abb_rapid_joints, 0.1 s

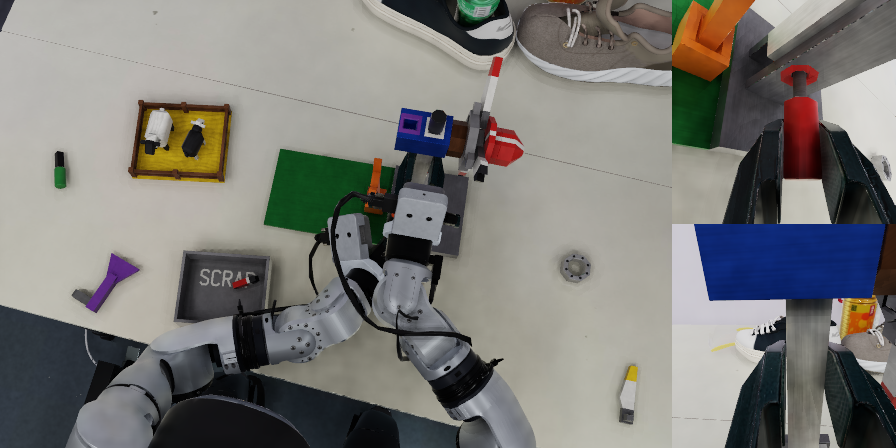R joints -42 -36 37 -16 50 14 -50, 409 -72 205, 99 9 9, 9 -100 0, 18. L joints -41 8 -58 12 -85 -20 44, 353 -79 50, 84 -33 -42, 8 -70 71, 18. Camera 79 -60 947, 28 8 -96, 27 -96 0
T_ROB_R: MoveAbsJ [-41.8,-35.9,37.0,-15.6,50.2,13.8,-50.4], vmax, fine, tool0;
T_ROB_R: g_MoveTo 18.0;
T_ROB_L: MoveAbsJ [-40.9,7.5,-58.3,11.7,-85.1,-19.5,44.3], vmax, fine, tool0;
T_ROB_L: g_MoveTo 17.7;

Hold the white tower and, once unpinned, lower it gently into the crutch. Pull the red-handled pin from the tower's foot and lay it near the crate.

T_ROB_R: MoveAbsJ [-41.9,-35.8,37.0,-15.6,50.2,13.9,-50.4], vmax, fine, tool0;
T_ROB_R: g_MoveTo 6.8;
T_ROB_L: MoveAbsJ [-38.3,8.0,-60.7,7.1,-81.9,-21.4,47.7], vmax, fine, tool0;
T_ROB_L: g_MoveTo 6.9;
